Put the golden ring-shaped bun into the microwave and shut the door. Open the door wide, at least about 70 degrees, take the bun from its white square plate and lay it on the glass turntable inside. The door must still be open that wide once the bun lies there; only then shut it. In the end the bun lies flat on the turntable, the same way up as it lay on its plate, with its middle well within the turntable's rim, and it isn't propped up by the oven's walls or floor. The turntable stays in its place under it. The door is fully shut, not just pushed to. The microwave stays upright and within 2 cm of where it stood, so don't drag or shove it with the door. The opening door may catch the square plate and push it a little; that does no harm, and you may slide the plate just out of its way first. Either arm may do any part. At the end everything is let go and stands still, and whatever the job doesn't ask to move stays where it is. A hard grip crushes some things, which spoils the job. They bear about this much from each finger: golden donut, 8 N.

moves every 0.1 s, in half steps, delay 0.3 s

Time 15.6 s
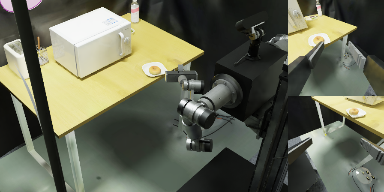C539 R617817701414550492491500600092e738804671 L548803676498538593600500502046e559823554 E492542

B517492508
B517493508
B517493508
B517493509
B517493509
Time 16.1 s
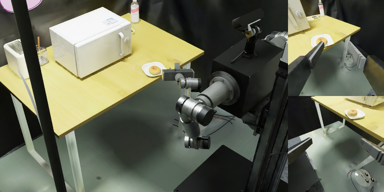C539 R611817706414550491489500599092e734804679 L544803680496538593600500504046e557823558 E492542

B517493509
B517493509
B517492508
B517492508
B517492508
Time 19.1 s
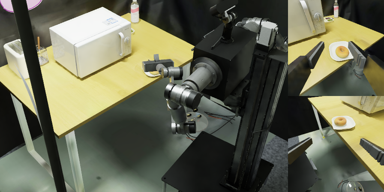C539 R578817735416550480477500597092e703804723 L515803700485538591599500516046e543823581 E492542

B516492508
B516492509
B517492509
B517493509
B517493509
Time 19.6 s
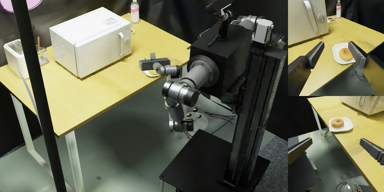C539 R572817739416550478475500597092e697804730 L509803703483538591598500519046e540823585 E492542

B517493508
B517492508
B517492508
B517492508
B517493508
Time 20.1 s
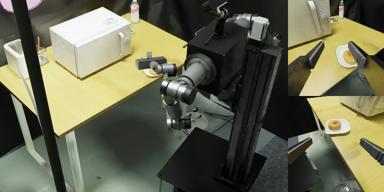C539 R566817744417550476473500596092e691804737 L504803706481538591598500521046e537823588 E492542

B517493508
B517493509
B517493509
B517492509
B517492509
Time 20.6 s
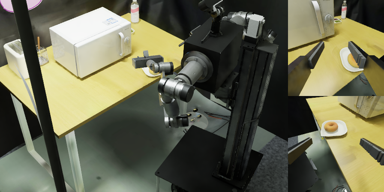C539 R561817748417550474471500596092e686804743 L499803709479538590597500523046e535823591 E492542

B517492508
B517493508
B517493508
B516493508
B516492508
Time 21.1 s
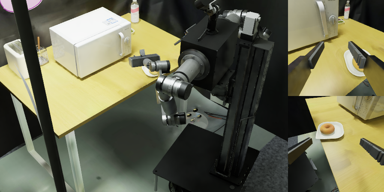C539 R554817752418550472469500595092e679804751 L493803712477538590597500525046e532823595 E492542

B516492508
B517492509
B517493509
B517493509
B517493509
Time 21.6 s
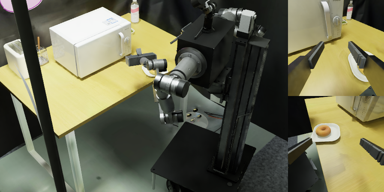C539 R548817756418550471467500594092e673804757 L488803714475538589596500527046e529823599 E492542

B517492508
B517492508
B517492508
B517493508
B517493509
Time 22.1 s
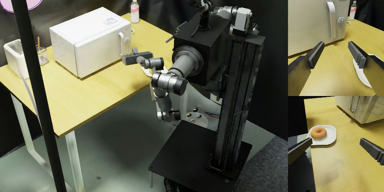C539 R541817760419550469465500593092e666804764 L482803717473538589596500529046e526823602 E492542

B517493509
B517493509
B517492508
B516492508
B512494506
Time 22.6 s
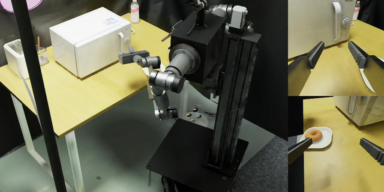C539 R534817763420550467462500593092e660804770 L477803719471538588595500531046e523823605 E492542

B507496503
hold
hold
hold
hold
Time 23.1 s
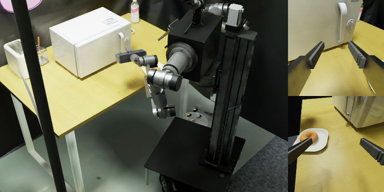C539 R530817766420550466461500592092e655804774 L473803721470538588595500532046e521822609 E492542

L499498520
L498498540
L497494570501498502500
L496494593e505468560
L496494593503500501500
L494498584
L489504568
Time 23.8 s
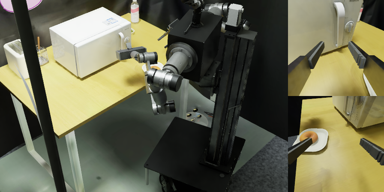C539 R530817766420550466461500592092e655804774 L473804735470538588595501532046e520819616 E492542

L485510559
L486512546e464484515
L487510538e460488508
L490506521501500502460
L497498507501500502460
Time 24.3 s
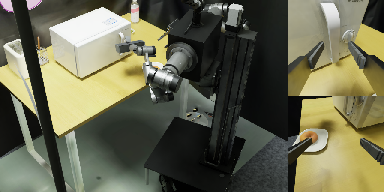C539 R530817766420550466461500592092e655804774 L471806751470537588595500533046e518813626 E492542

L500498500500500500466
L499500498500500500479e488500496
L500498500500500500480e488500496
L500498500500500500480
L500500500500500500480
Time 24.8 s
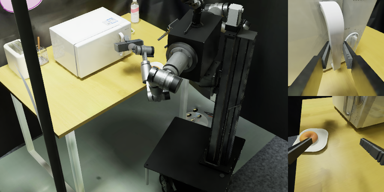C539 R530817766420550466461500592092e655804775 L469806755469536588594500533022e513811627 E492542

L510500483500506500490
L520500469500512500490
L532502447500522500490
L540502427500530500490
L543506410500536500490
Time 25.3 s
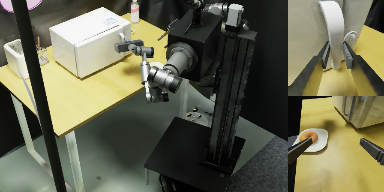C539 R530817766420550466461500592092e655804775 L471806752473536589596500529022e509813621 E492542

L540506400498540501490
L530504395498540501490e419504396
L523504392498540501490e420492394
L516504392498536501490
L508502391498532501490
